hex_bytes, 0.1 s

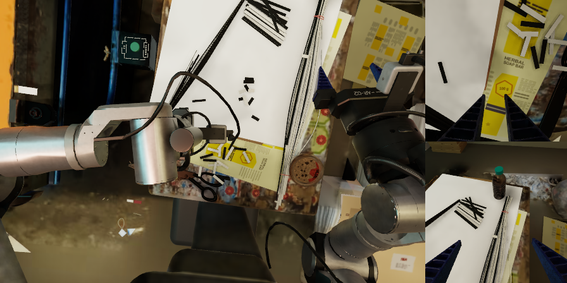R 274 486 103, -5 57 82, 100 0 6, 103. L -65 643 -37, 14 99 -2, -1 -2 -100, 30. Camera 700, 0 100 -9, 100 0 0

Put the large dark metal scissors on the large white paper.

8008008008008008000007DB84C7FB7ED80280EAF6
